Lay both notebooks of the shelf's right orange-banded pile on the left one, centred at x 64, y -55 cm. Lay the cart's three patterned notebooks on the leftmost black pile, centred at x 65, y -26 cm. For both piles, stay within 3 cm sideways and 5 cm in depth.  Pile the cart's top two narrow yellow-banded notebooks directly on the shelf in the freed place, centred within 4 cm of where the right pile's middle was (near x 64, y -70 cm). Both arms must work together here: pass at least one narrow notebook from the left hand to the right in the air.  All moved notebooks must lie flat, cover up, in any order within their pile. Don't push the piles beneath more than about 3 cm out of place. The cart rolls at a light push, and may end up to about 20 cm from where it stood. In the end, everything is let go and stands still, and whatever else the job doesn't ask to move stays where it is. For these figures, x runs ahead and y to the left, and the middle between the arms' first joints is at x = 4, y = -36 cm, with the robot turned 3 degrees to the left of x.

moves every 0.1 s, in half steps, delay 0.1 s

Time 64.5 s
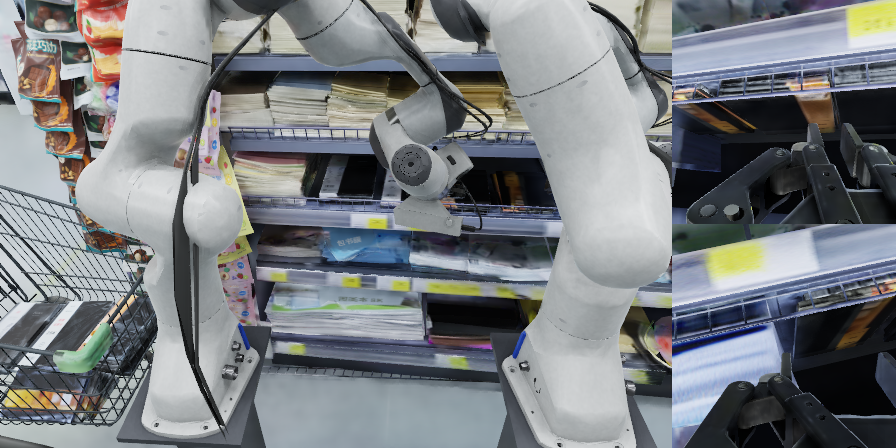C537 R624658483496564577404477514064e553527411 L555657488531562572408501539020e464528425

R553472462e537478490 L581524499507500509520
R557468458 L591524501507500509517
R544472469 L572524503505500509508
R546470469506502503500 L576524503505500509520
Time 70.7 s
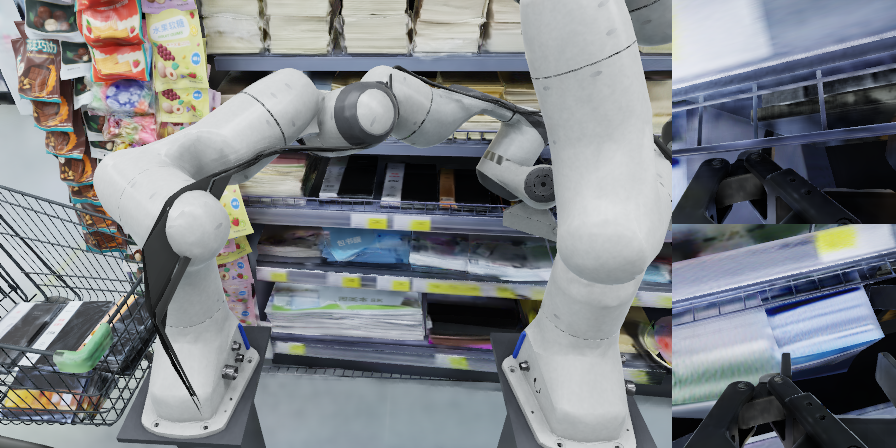C537 R651646465496563577404476514064e571519408 L620673508533555577411490545080e497586434

L481504504500490504500
L483504506500492504500
L485504506502494504500
L485504506502494504500
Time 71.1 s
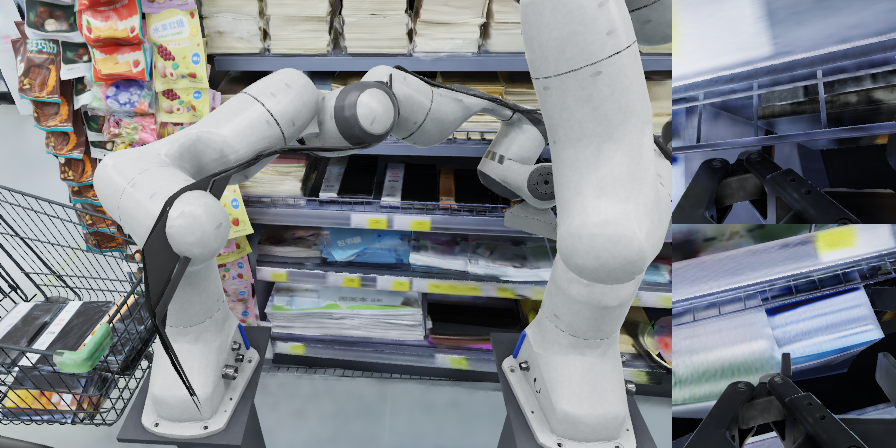C537 R651646465496563577404476514064e571519408 L619673508531557576410492542080e497586434

L485502506502494504500
L485502506502494504500
L487502505
L490504503
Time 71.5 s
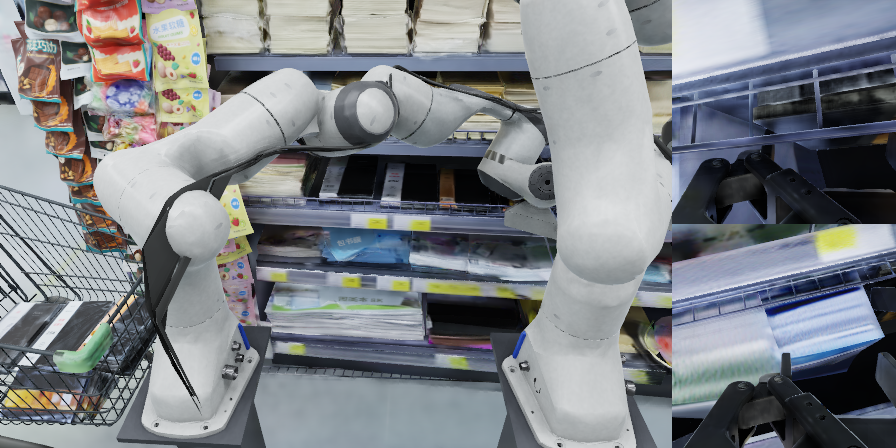C537 R651646465496563577404476514064e571519408 L618673509529557577409491541080e497586434

L494502499
L496502498
hold
hold
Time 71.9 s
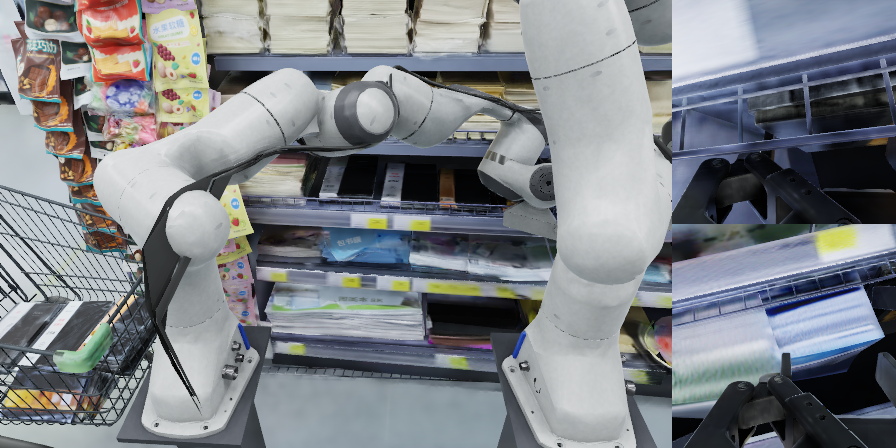C537 R651646465496563577404476514064e571519409 L617674509527557577409490540080e497586434

hold
L502496498
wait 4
L502496498
L508496499498496504500
L512496501495492509500
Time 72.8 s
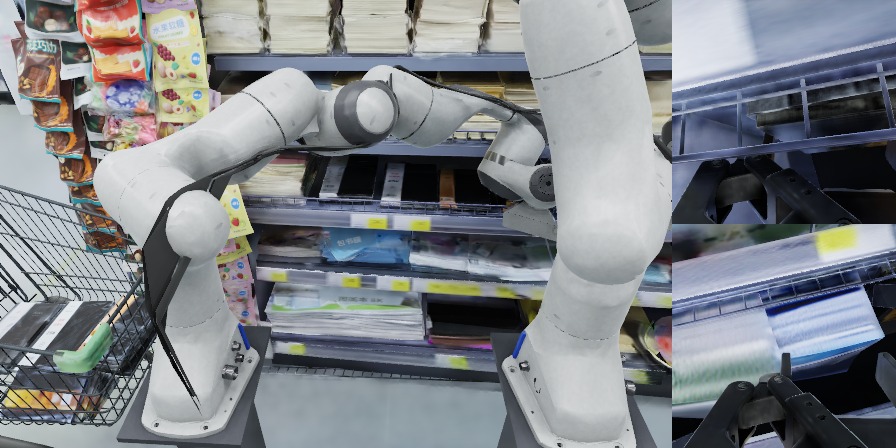C537 R651646465496563577404476514064e571519409 L617674509527557577409489540080e497586434

L514498502494490515500
L516502502496490520500
L516510504496492516500
L513520508497496510500
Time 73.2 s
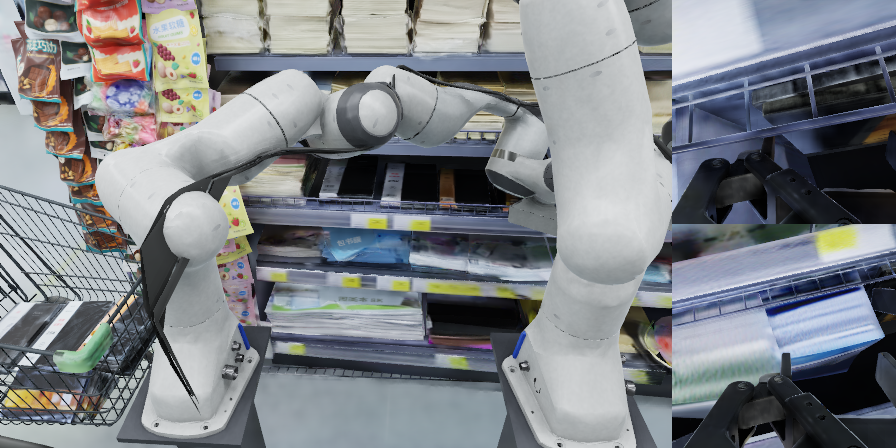C537 R651646465496563577404476514064e571519409 L617672508520561577408484537080e499586432

L501522510498492504500
L495520507496490502500
L495514507496490502500
L493508505496488502500
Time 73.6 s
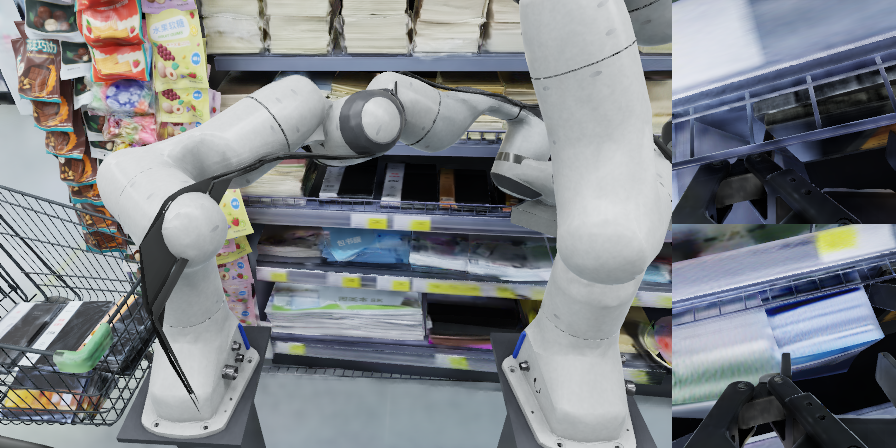C537 R651646465496563577404476514064e571519409 L616674507516562577408481535080e500589430

L490508503494488501500
L488508503494488501500
L484508500494486501500
L482508500496486502500
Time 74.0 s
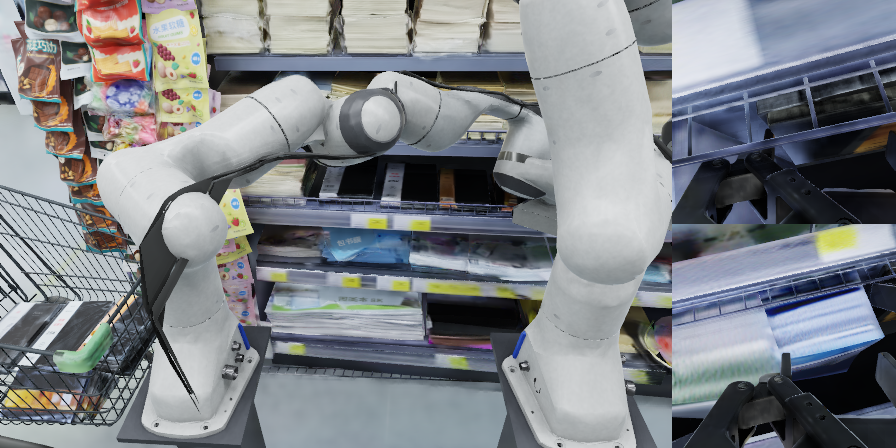C537 R651646465496563577404476514064e571519409 L615674507512564576407481531080e500588430

L482508500496486502500
L486506502496488502500
L490506503498490500500
L492506503498492500500
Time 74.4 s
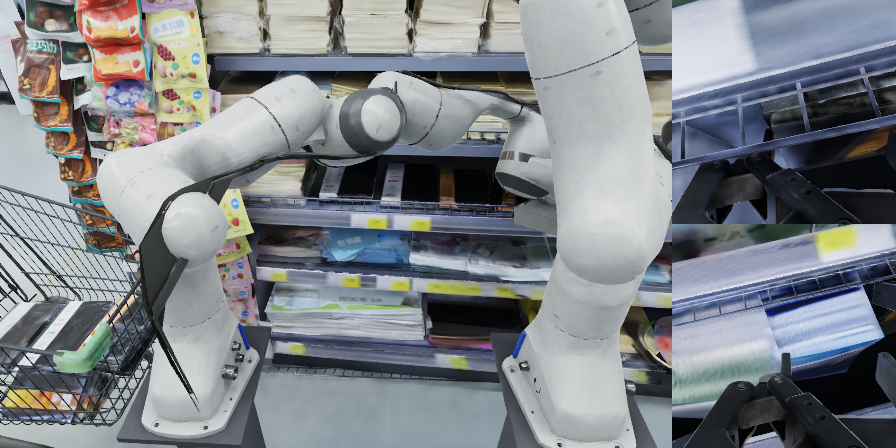C537 R651646465496563577404476514064e571519409 L613674506509565576406480528080e500588430

L494504503498494500500
L496504504498494498500
L498504504
L500506504
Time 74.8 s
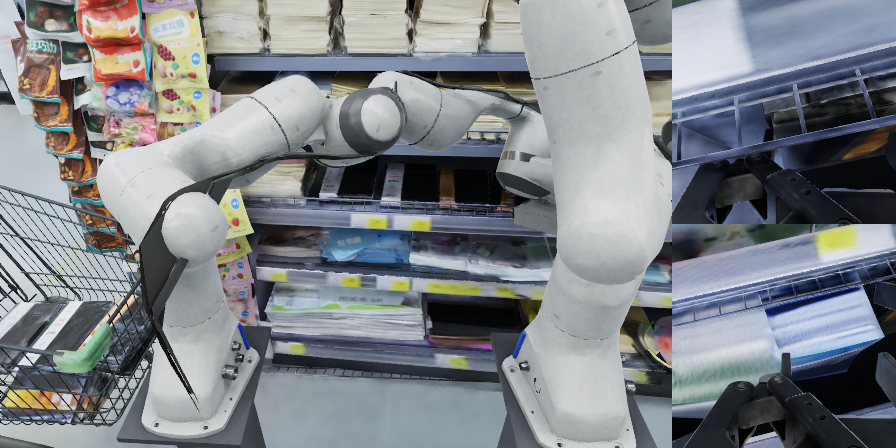C537 R651646465496563577404476514064e571519409 L613674506508565576406480526080e500588430

L500506504
L502506504
L502506504
L501504506
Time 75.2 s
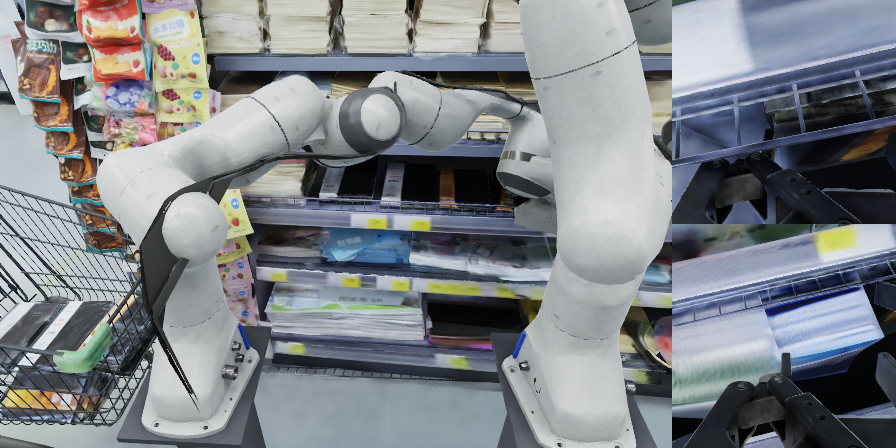C537 R651646465496563577404476514064e571519409 L612675506507565575405481525080e500588430

L502504504
L504502502
L504498502
L504498500
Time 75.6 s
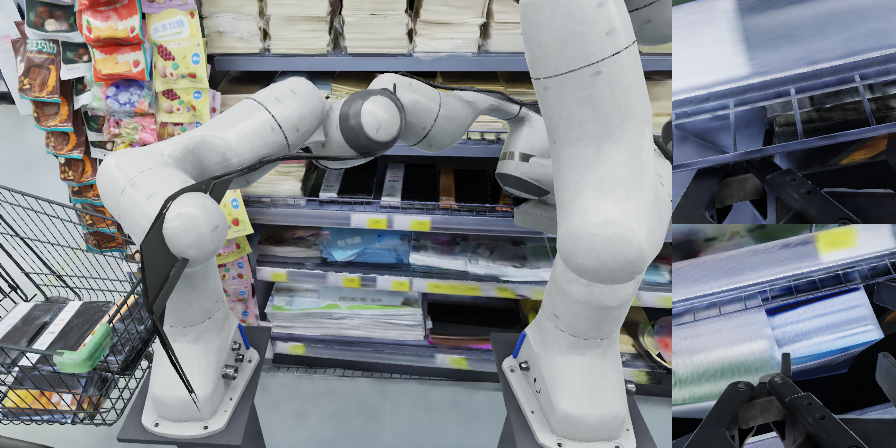C537 R651646465496563577404476514064e571519409 L612675507506566575405481524080e500589430

L504498500
L504496498
L510496499
L516496498
L512478485
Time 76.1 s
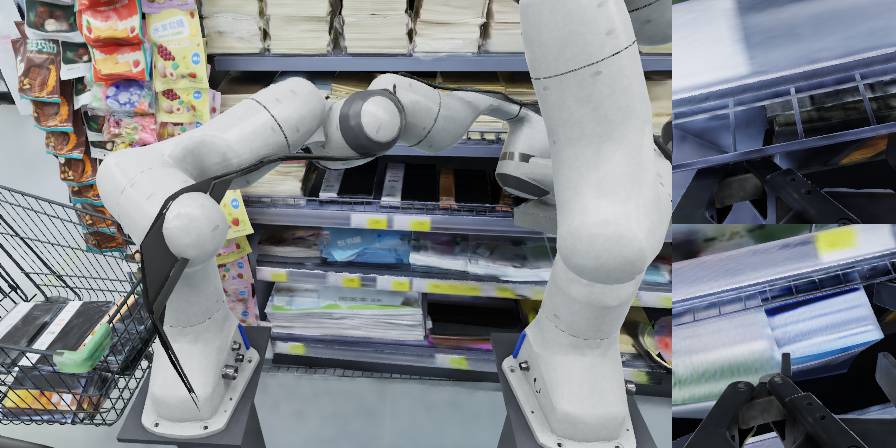C537 R651646465496563577404476514064e571519409 L612675507507565575405482524080e500589430

L507458475
L491442455502502502487
L471428440502502504487
L457428435504502504490
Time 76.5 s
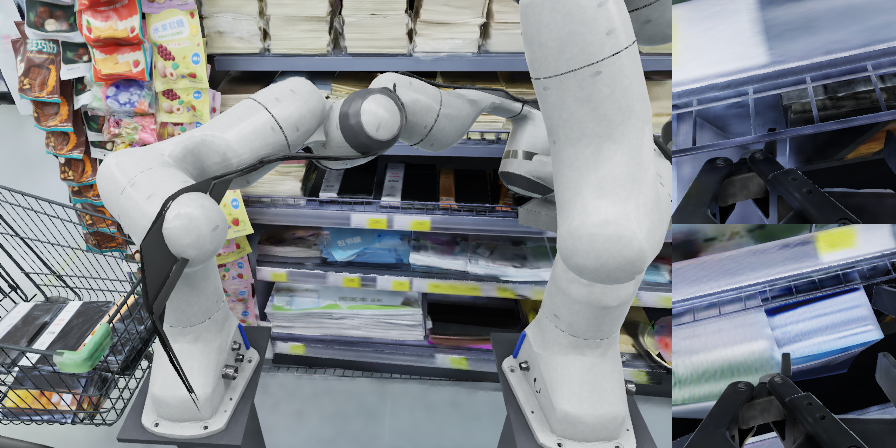C537 R651646465496563577404476514064e571519409 L614673504508566575405483525073e500587430

L429434439502502500480
Re507494493 L401444448500504496481
Re509494491 L390456461500504496484
R477506505502502500494 L374468475499508492471
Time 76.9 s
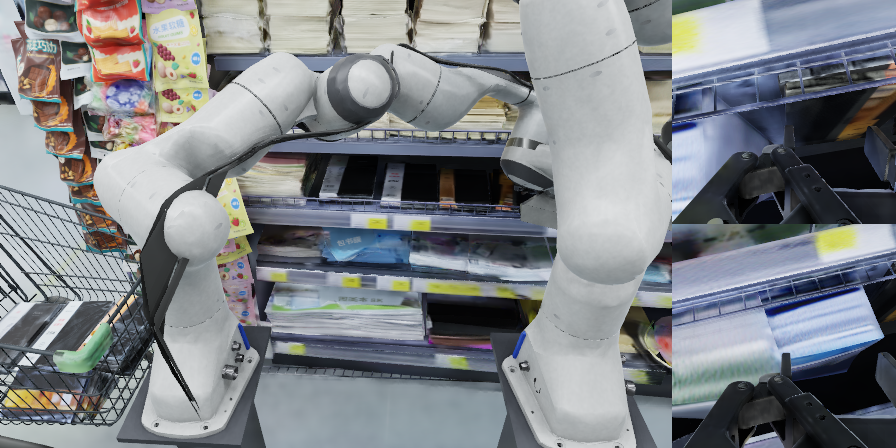C537 R651646465496563577404476514064e571519408 L611665496510566575405484526051e496574432

R456512513504504500494 L365478484499510490478
R439516519506506501500 L357484487498512486481e406358511
R452514514506506499500 L379488488497508490490e426384499
R452516514504506496500 L374490491497508492476
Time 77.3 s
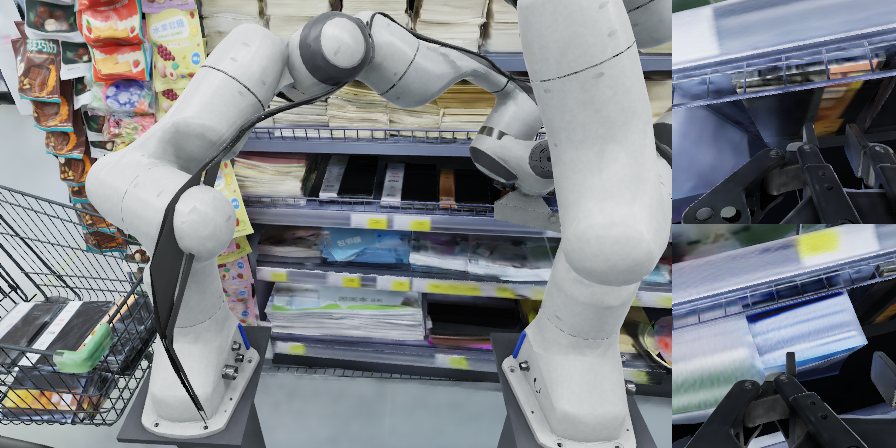C537 R644648467495562578404474514058e568519407 L599663496518565574405491531026e487560437

R452516516507506495500 L373488497499506490477
R445518520507506495500e474498479 L369490501499508488480
R435522522505506493500e477496475 L369502519497506490487
R430524526505506493500 L371512535497504494500
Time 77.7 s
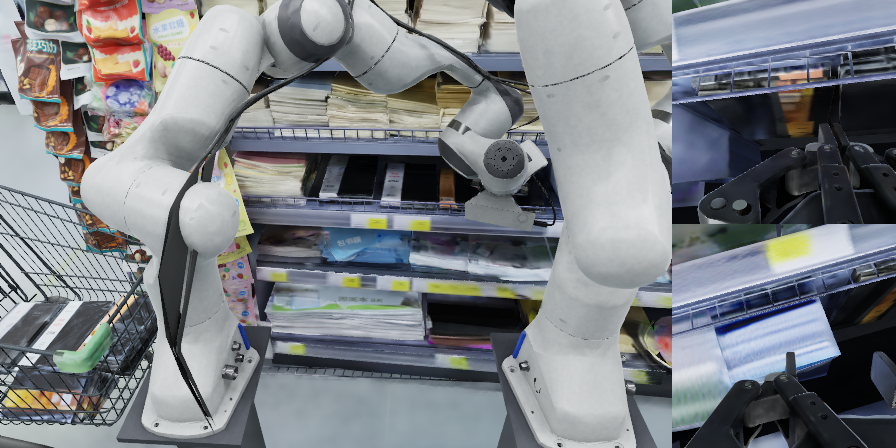C537 R635650471496560580405473516058e564519405 L588662497526564572407497536003e479551438

R436522527505506495500 L387516539
R435524535505504495500 L407524535
R439524541505504495500 L428528526
R447522540505502495500e531488496 L446526516
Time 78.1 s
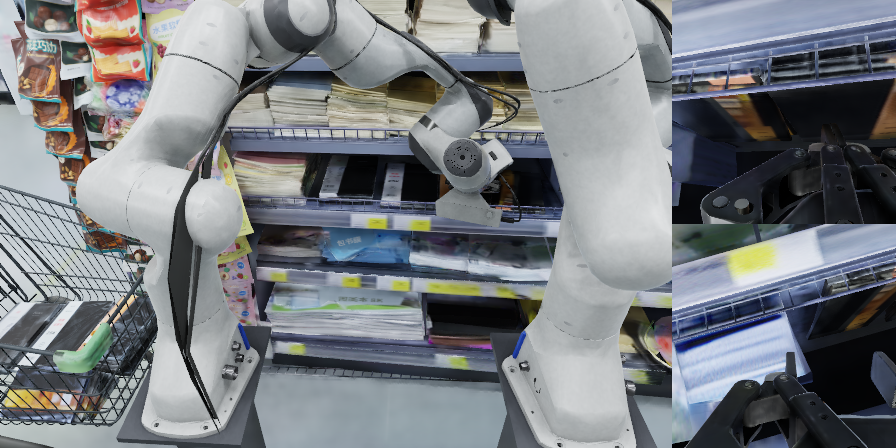C537 R625653475499559581405473518058e559519403 L576665505529564572407499538000e472548441

R457518543504502496500e538486499 L459524503
R469512545 L466522496
R479508544504504496500 L470522494
R489504541502504496500 L470520494
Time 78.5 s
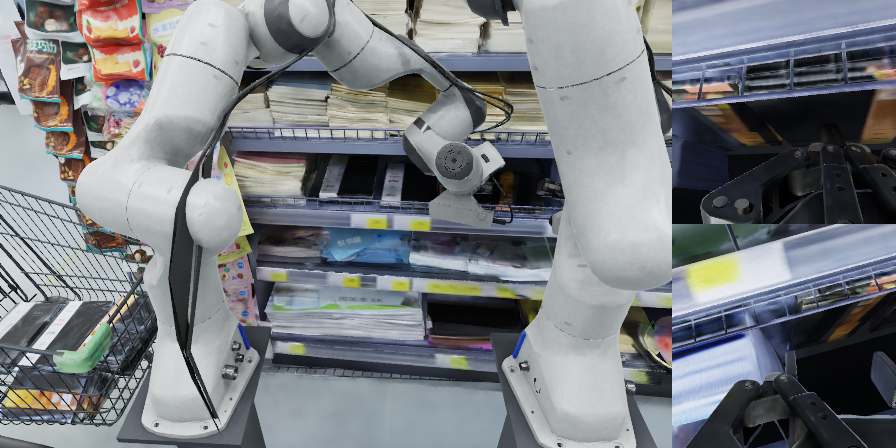C537 R616657479498558581405474517058e559520403 L574667506529563572407499538000e472549441

R496502536502504496500e537490506 L470518496
R498500530502504496500e536490506 L470518496
R501500526504504496500 L472516499
R504498521504504496500 L472514499
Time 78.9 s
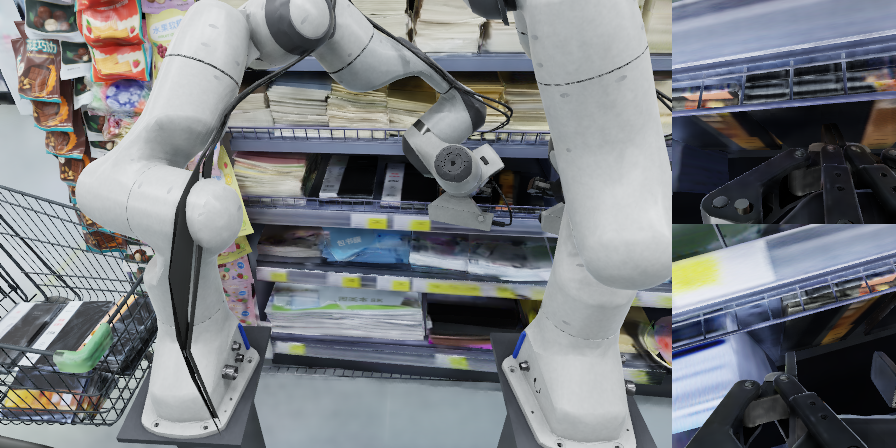C537 R613658484498559581405473517058e559520404 L574669506529563572408499538000e472550442

R508498515503504494500 L472518499
R511496511503504494500 L472522499
R511494511502504496500e540486499 L474526499
R511494509e540486499 L474522499
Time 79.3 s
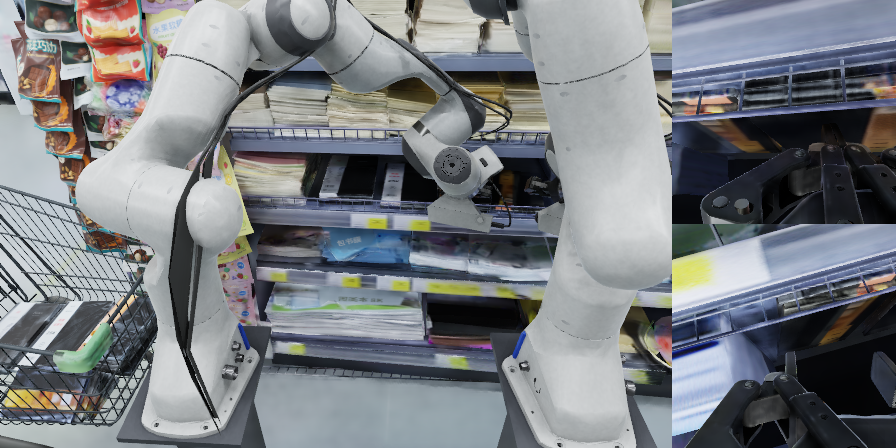C537 R612659485499558581405474518058e560520405 L573669506529564572408499538000e472550442

R511494509 L474520499
R509494509 L474520499
R505496505 L474520499
L474520499
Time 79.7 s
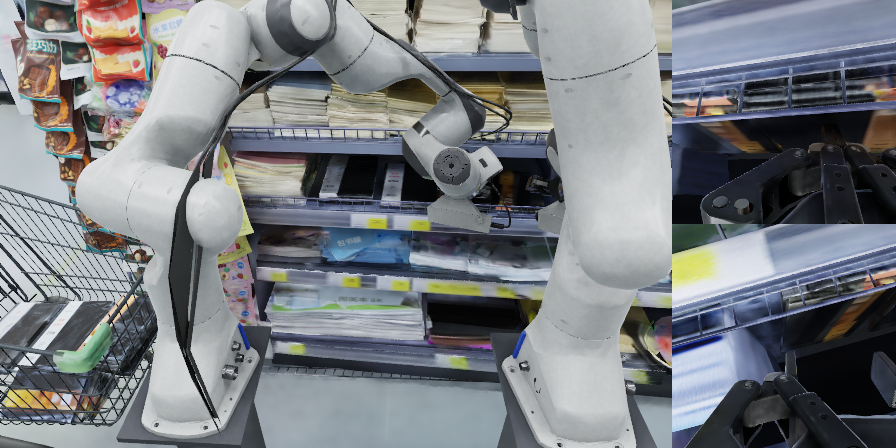C537 R613658486500558582405474519058e563519405 L573670506529563572408499539000e472550442

L474520499
L474520499
L474520499
L474520497
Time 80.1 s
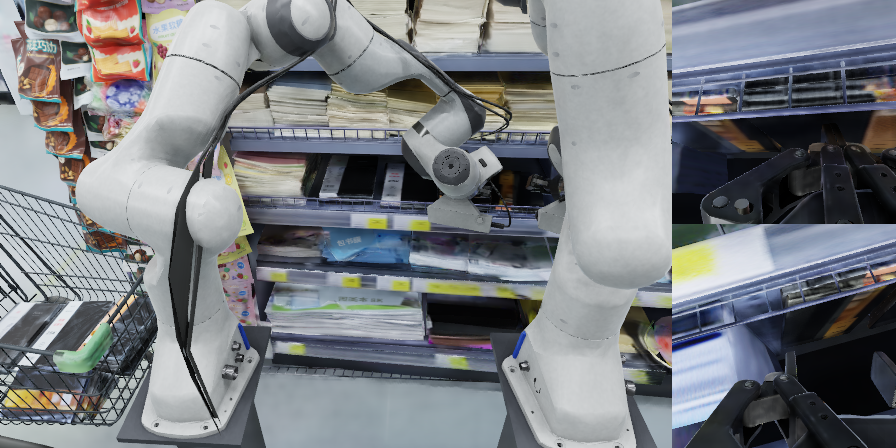C537 R613658486501557582405474519058e566518404 L573670506530563572407500538000e472550442

L474520497
L474520497
L474520497
L474520497
L474520497
L474520497
L474520497
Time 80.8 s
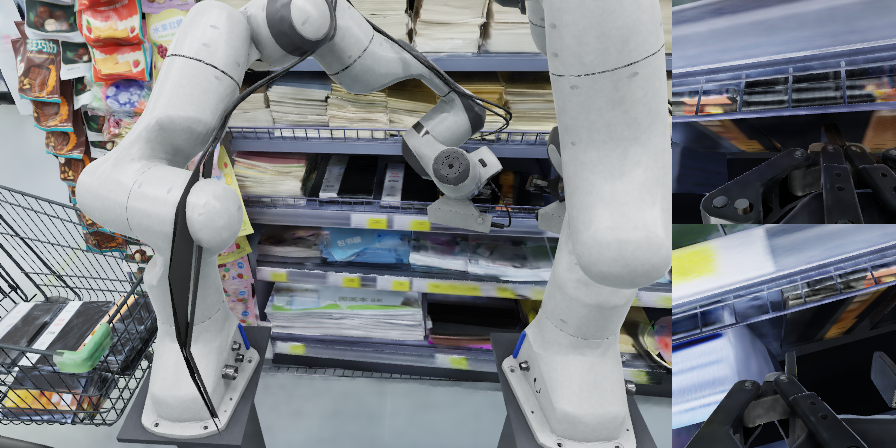C537 R613658486501557582405475519058e565518404 L573670506530563572407500538000e472550442

L474520497
L474520497
L474520497
L474520497
L474520497
R501510528 L478520497
R506522555498500500500 L480520498
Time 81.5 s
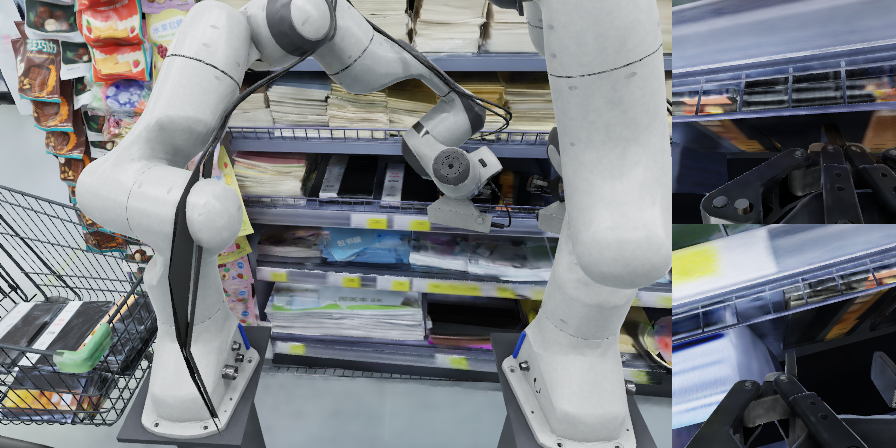C537 R613658486501558582405475519058e564519405 L573670506530563572407500538000e472550442

R513528574 L482520498
R522536587496502496508 L486522498
R528542590495504495508 L490522499
R526540574495504495505 L490522499
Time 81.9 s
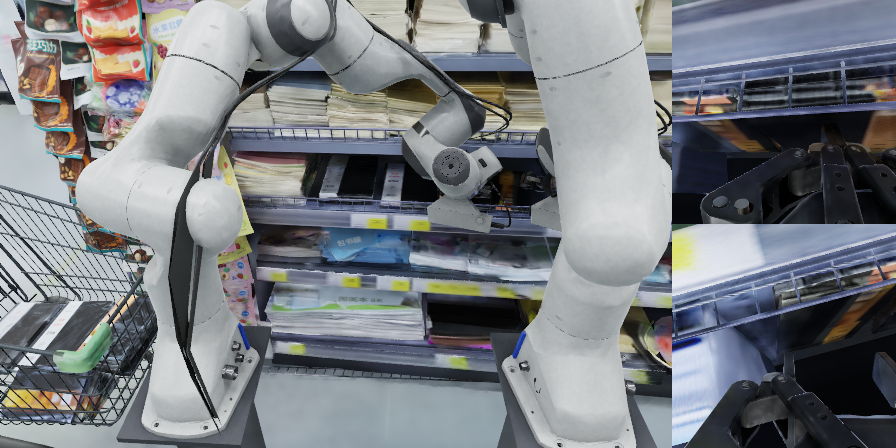C537 R613661495501558581405475519063e560524412 L573670506530563572407500538000e472550442

R525542561496502498500 L490522499
R526542551 L490522499
R524532537 L490522499
R523526531 L490522499
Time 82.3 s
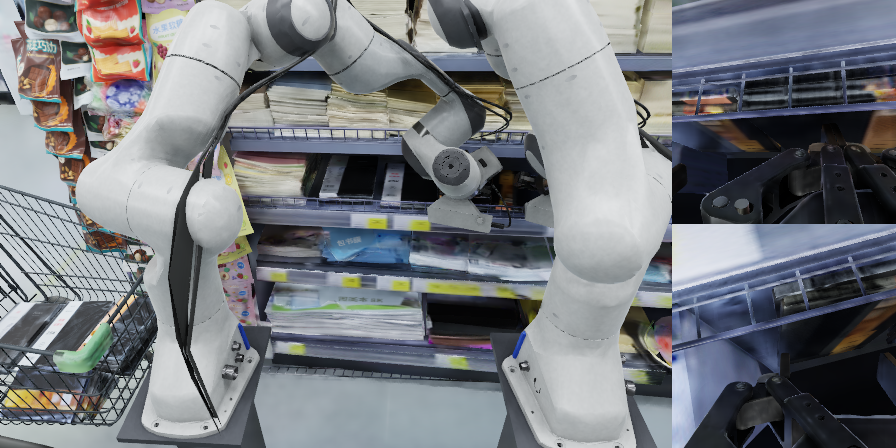C537 R614667503502560580405476520065e554533420 L573670506530563572407500538000e472550442

R519524526 L490522499
R516522522 L490522499
R514522518 L490522499
R514514514 L490522499
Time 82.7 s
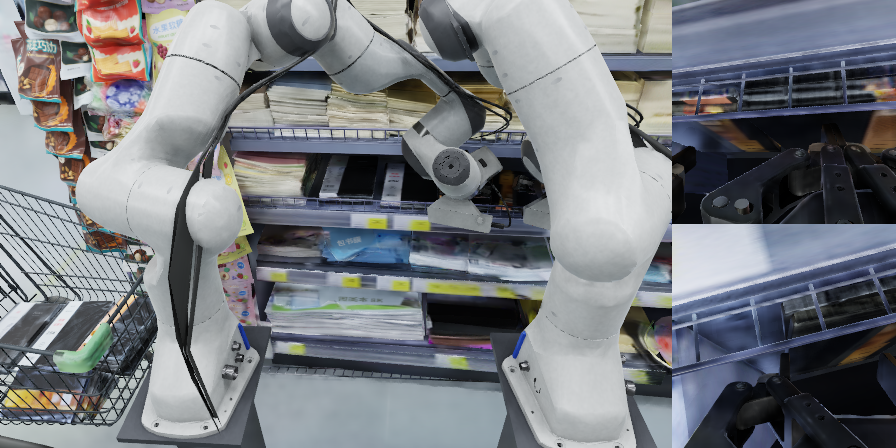C537 R615671506502560580405477520065e552537425 L573670506530563572407500538000e472550442

R515506512 L490522499
R509500513 L490522499
R502496514506500503500 L490522499
R498494518508498503494e523492507 L490522499
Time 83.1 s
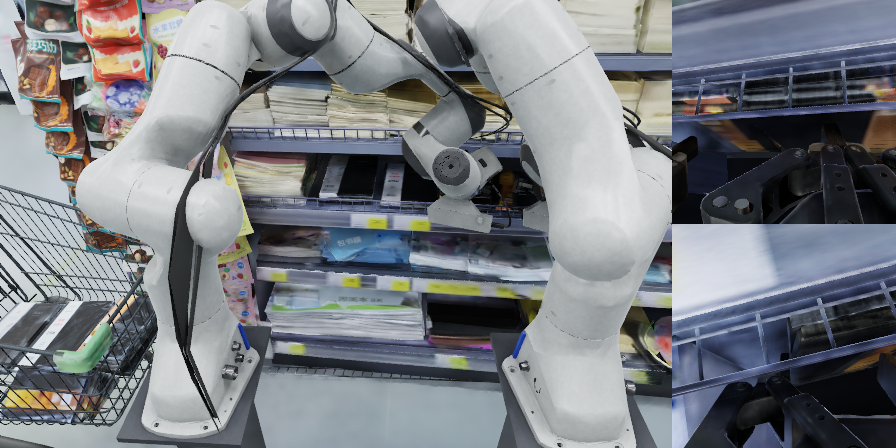C537 R615673506502560580405477520065e551540426 L573670506530563572407500538000e472550442

R496492520510498503494e525492507 L490522499
R498494518508498501500 L490522499
R491494521508496501500 L490522499
R487494523508496499500 L490522499
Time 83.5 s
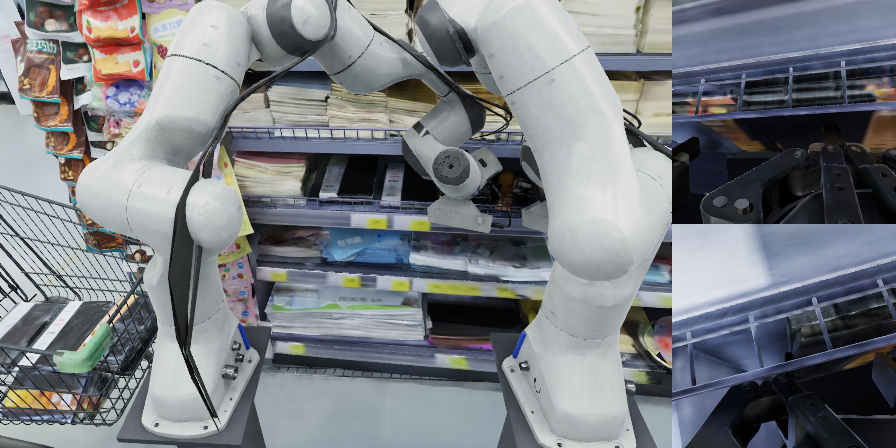C537 R615673507502559581405475521059e551540427 L573670506530563572407500538000e472550442

R487494523506496499500 L490522499
R489494521506496499500 L490522499
R490494519504494498500 L490522499
R490494519504494498500 L490522499
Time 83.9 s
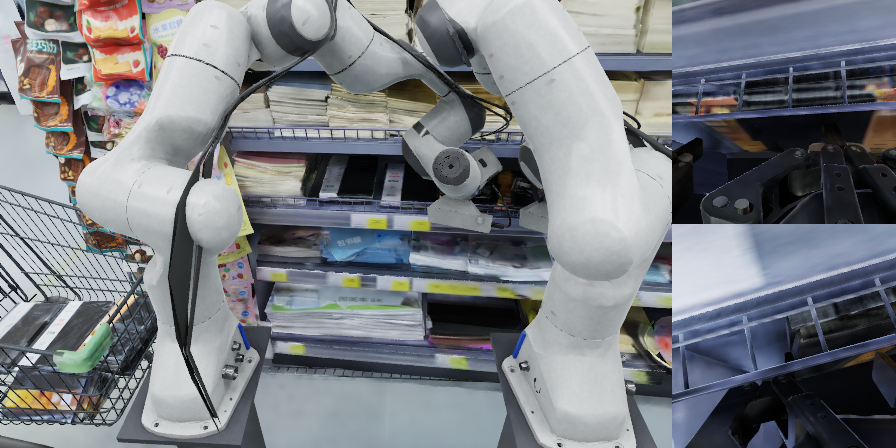C537 R614673508503558582406475521060e551540427 L573670506530563572407500538000e472550442

R490494517504494498500 L490522499
R490494517504494498500 L490522499
R490494515504494500500 L490522499
R490494513 L490522499
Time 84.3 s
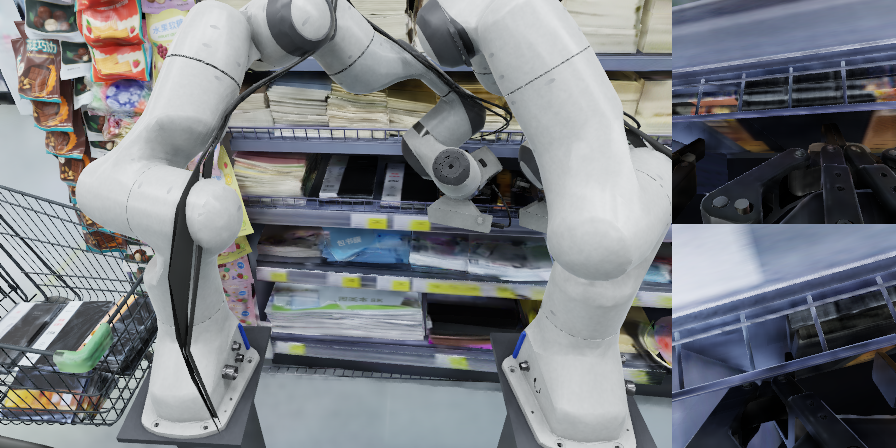C537 R614673508503557582405475521060e551540427 L573670506530563572407500538000e472550442

R491494509 L490522499
R491496505 L490522499
R492496501 L490522499
R492496497 L490522499
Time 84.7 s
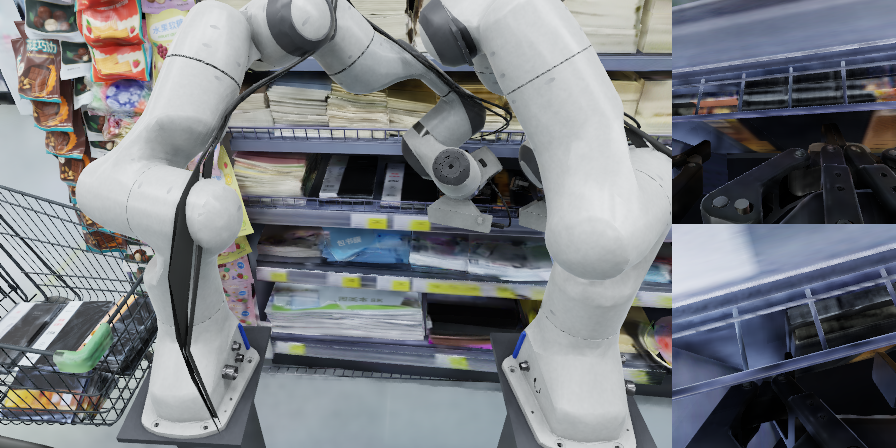C537 R614673511501556583405475519060e552540428 L573670506530563572407500538000e472550442

R493496495 L490522499
R495496495 L490522499
R495496493 L490522499
R495498493 L490522499
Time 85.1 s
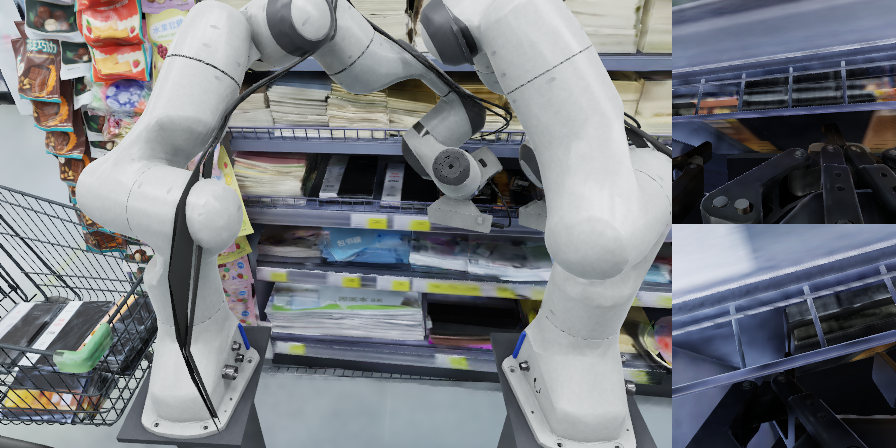C537 R614672511501556583405475518060e553540428 L573670506530563572407500538000e472550442

R495500493 L490522499
R495500493 L490522499
R495500493 L490522499
R495502493 L490522497
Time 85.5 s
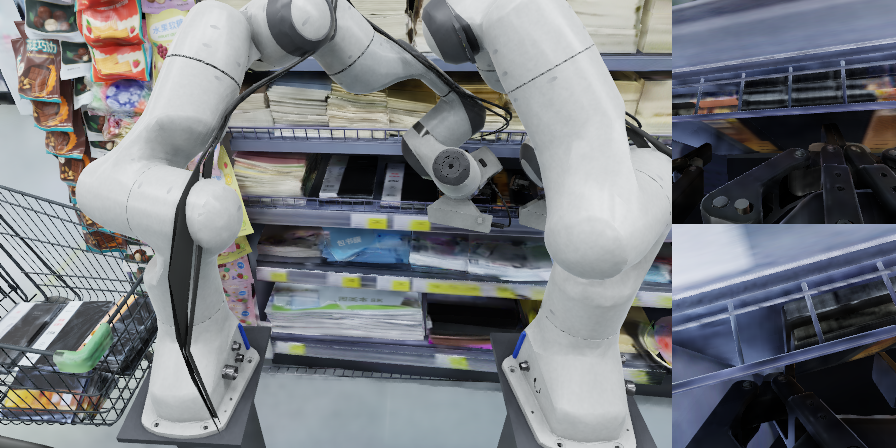C537 R613672511501556583405474518060e553539428 L573670506530563572407500538000e472550442

R497502494 L490522497
R498502496 L490522497
R498502496 L490522497
L491522495
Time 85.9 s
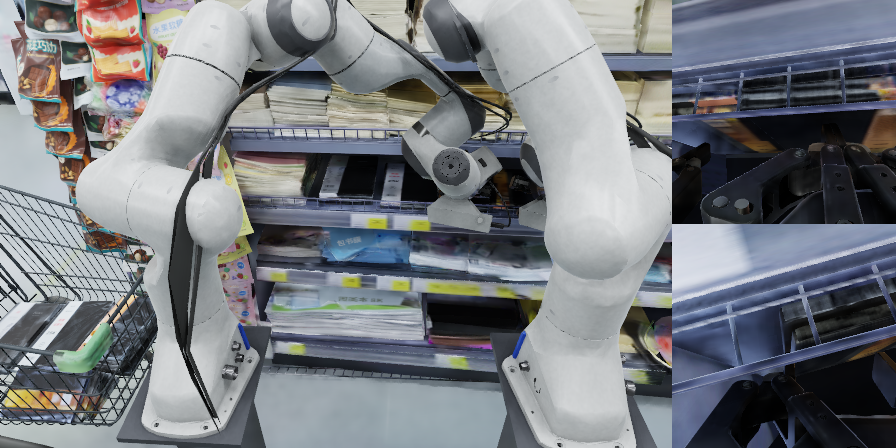C537 R613672510500556583405474518060e554539428 L573670506529563572407500538000e472550442

L490522497
L491522495
L491522495
L491522495
L491522495
R494500503 L491522495
R491500505502498498500 L491522495
R491496505502498496495 L491522495
R489492505501496494495 L491522495
R489486505501496494500 L491522495
R491482505499496494500e502484486 L493522495
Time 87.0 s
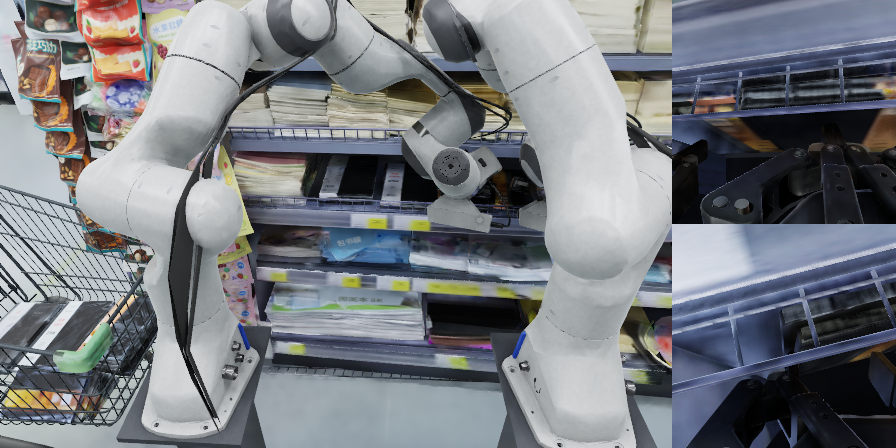C537 R613672510500556583404476517055e554539427 L573670507529563572407500538000e472550442

R492480503501496494500e506482485 L493522493
R492478503505494495500 L493522493
R492478501507494495500 L493522493
R490478499506492497500 L493522493
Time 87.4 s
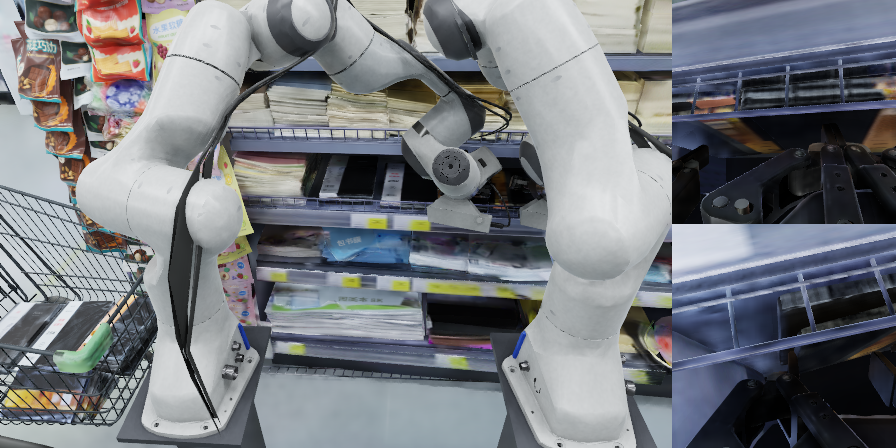C537 R612671510500556583403479515055e554538426 L573670507529563572407500538000e472550442

R490476499508492497500 L493522493
R488476499511490495500 L493522493
R486476498511488495500 L493522493
R486478498511486493500e517484492 L493522493
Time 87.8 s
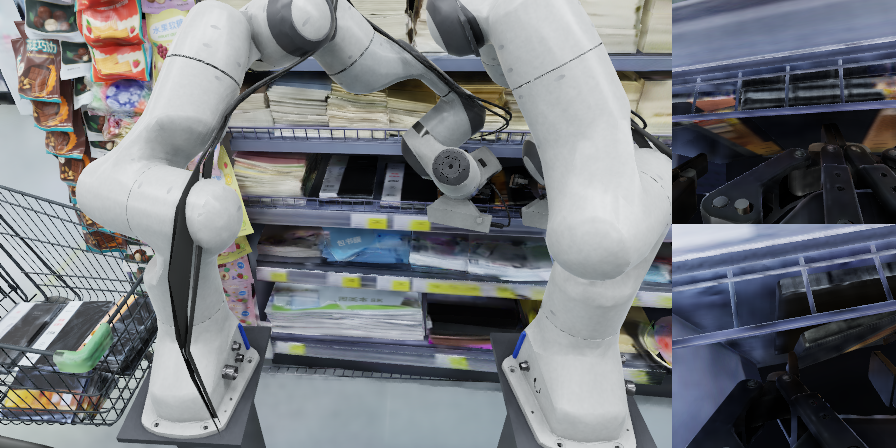C537 R612668510499553585402481510055e555536425 L573670507529563572407500538000e472550442

R486480498513486493500e521484494 L493522493
R486480496515486494500 L493522493
R484480498515486494495 L493522493
R484482498515486494495 L493522493
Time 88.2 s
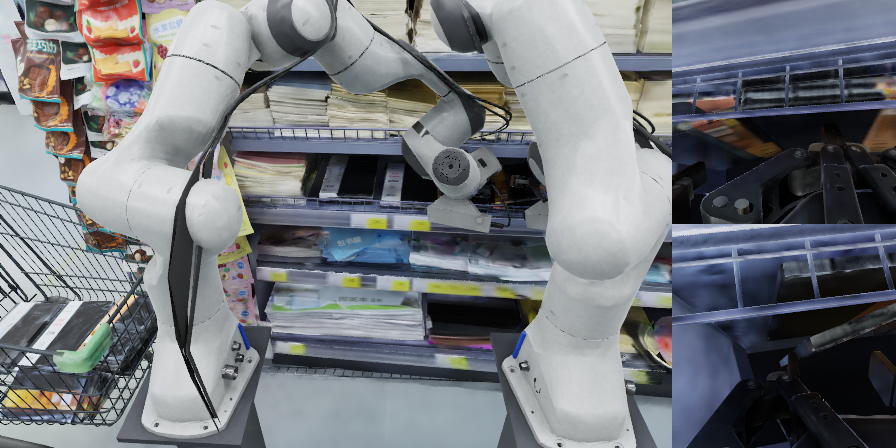C537 R611666509496549587401484504055e556535425 L573670507529563572407500538000e472550442

R486486498511488495500e522490501 L493522493
R484492502508490499500e520492500 L493522493
R486496502504494500500 L493522493
R488500503 L493522493
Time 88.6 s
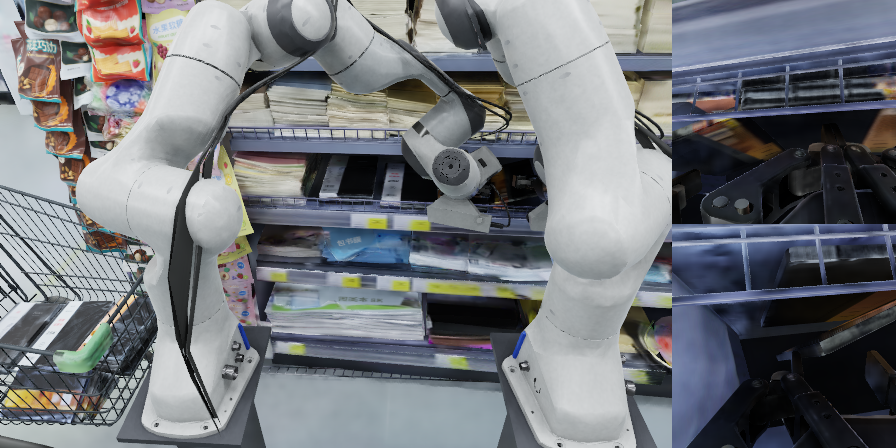C537 R611663509494544590401488499050e557534425 L573670507529563572407500538000e472550442

R488504503 L493522493
R488506503 L493522493
R490506503 L493522493
R490508503 L493522493
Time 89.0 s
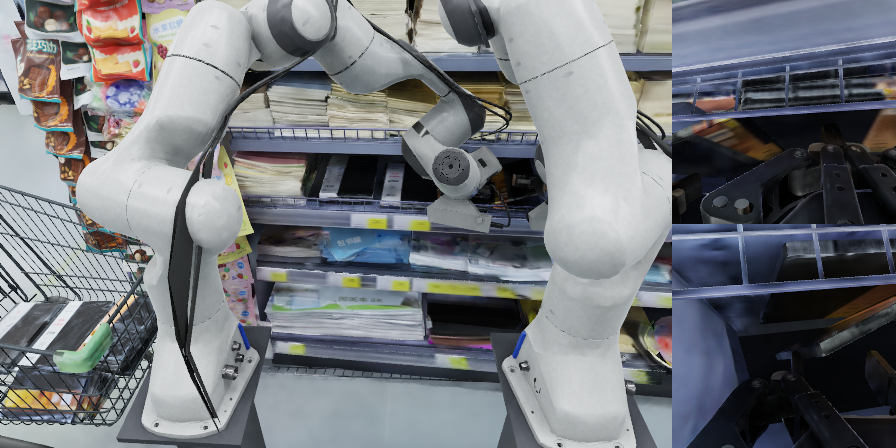C537 R611662509493543590401488499050e558533424 L573670507529563572407500538000e472550442

R490508503 L493522493
R490508503 L493522493
R490508503 L493522493
R490508503 L493522493
R490508503 L493522493
R484504502506494497500 L493522493
R480500502513490493500 L493522493
R478498501517488492500 L493522493
R478498501519486490500e509516523 L493522493
R480502500521486490500e511522529 L493522493
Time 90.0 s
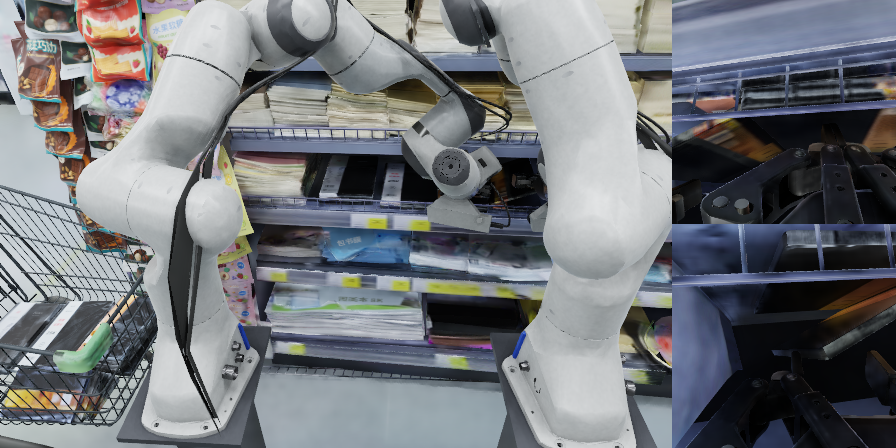C537 R610660508491538592401491494050e559533425 L573670507529563572407500538000e472550442

R482506500521488490500 L493522493
R484508500520488488500 L493522493
R486514498518488488500 L493522493
R490518499518488488500 L493522493
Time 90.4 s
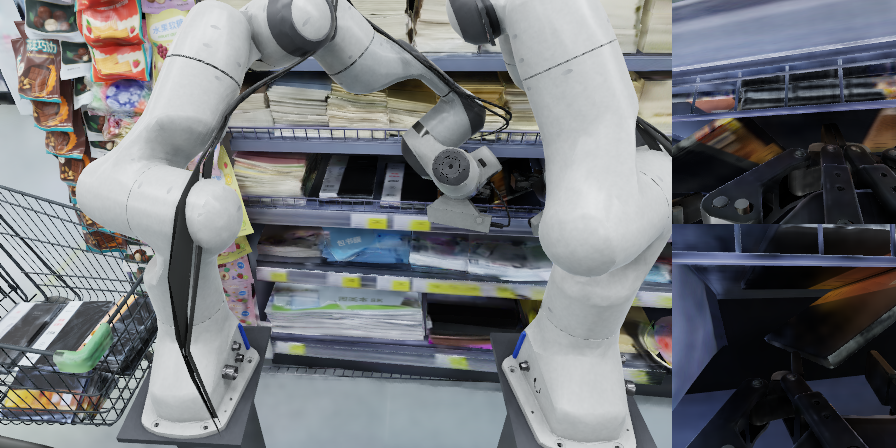C537 R608657508487527595401496488050e562534427 L573670507529563572407500538000e472550442

R494522499517488490500e502556553 L493522493
R498526498517488490500e505562557 L493522493
R500530496517488492500 L493522493
R502530496515490494500 L493522493
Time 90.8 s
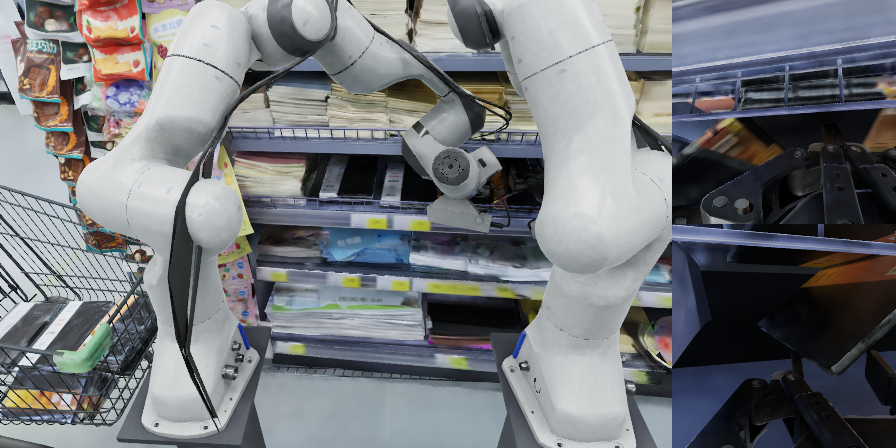C537 R605654508482516597402500481050e563537430 L573670507529563572407500538000e472550442

R506532497511494495500 L493522493
R510536497508496497500e517552546 L493522493
R512536497508498499500e521548545 L493522493
R514536500505504505500 L493522493
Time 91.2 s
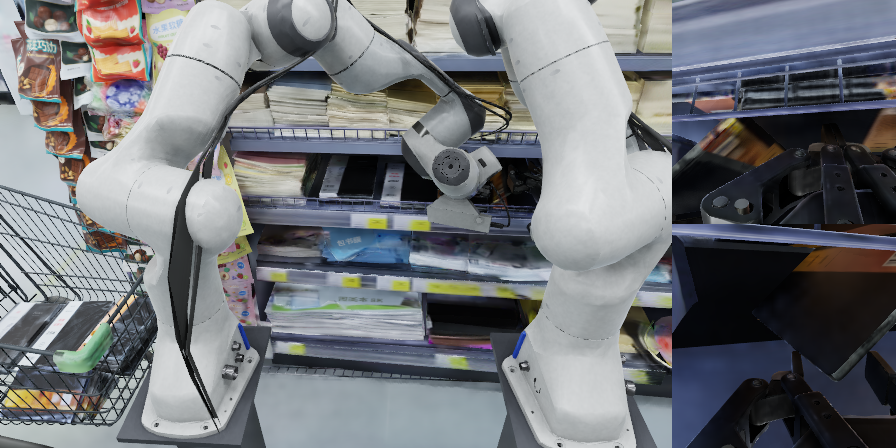C537 R604652508478506597403502478050e565540434 L573670507529563572407500538000e472550442

R518536500505508513500 L493522493
R520534502504510517500 L493522493
R520532502504512521500 L493522493
R520534502500510516500e550520524 L493522493
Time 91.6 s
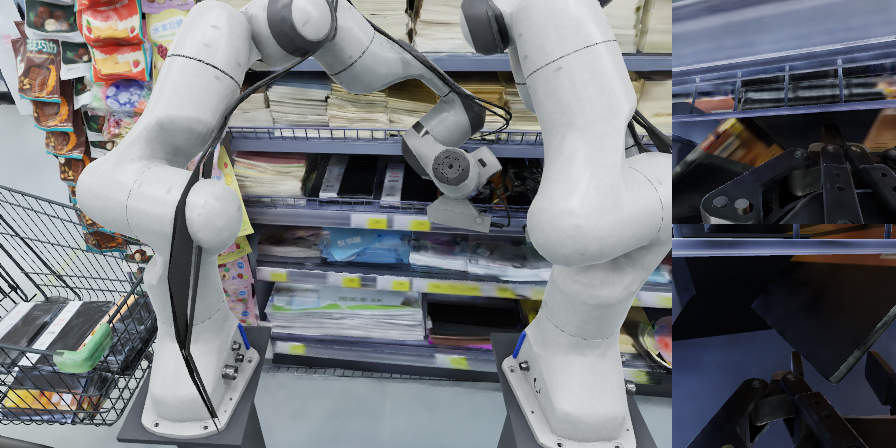C537 R603651508479499598402497479050e570541436 L573670507529563572407500538000e472550442

R520536502497508512500e534518520 L493522493
R520536502493506505500 L493522493
R518536502494504501500 L493522493
R518538502494504501500 L493522493
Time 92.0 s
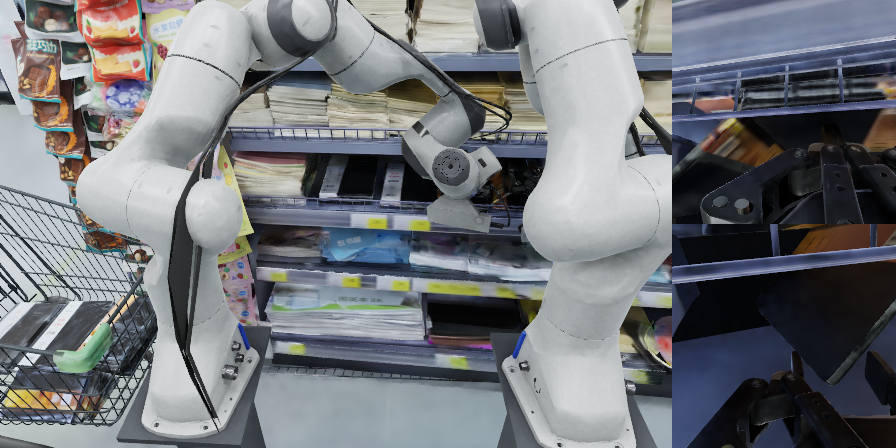C537 R603651508482496598402492481050e575541437 L573670507529563572407500538000e472550442

R518538502494504501500 L493522493
R518536502494504501500 L493522493
R514534502494504499500 L493522493
R510530501494502499500 L493522493
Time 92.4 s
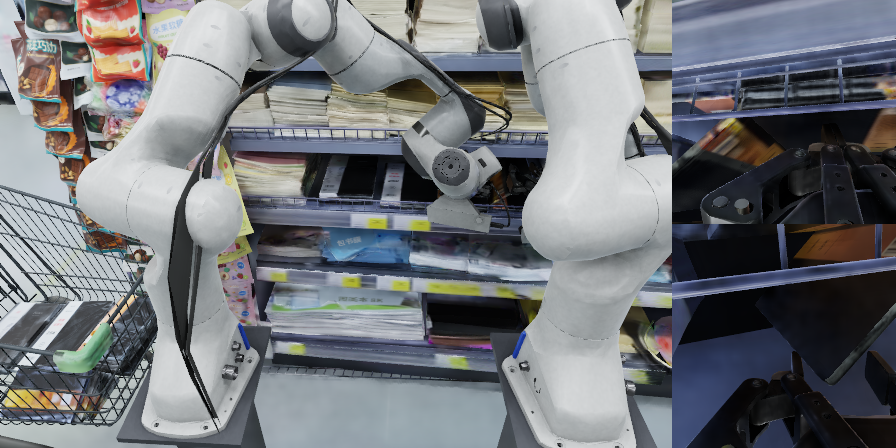C537 R605652508483496598402491483050e576542438 L573670507529563572407500538000e472550442

R504522502 L493522493
R500516502 L493522493
R496512502 L493522493
R496510502 L493522493
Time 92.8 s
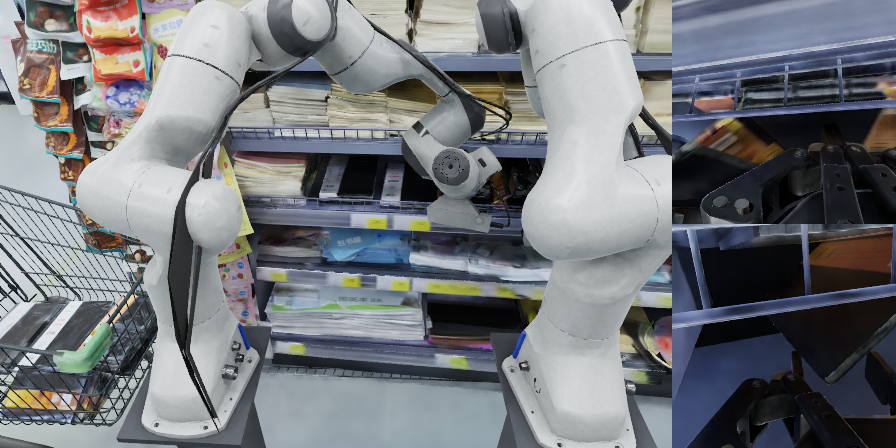C537 R606654508484498599402492484050e577543439 L573670507529563572407500538000e472550442

R496510502 L493522493
R496510502 L493522493
R496510502 L493522493
R496508502 L493522493
R496508502 L493522493
R496508502 L493522493
R496508502 L493522493
R496508502 L493522493
R496508502 L493522493
R496506502501504510500 L493522493
R498502504504510521500 L493522493
R498500504507512529500 L493522493
R496492504510514533500 L493522491
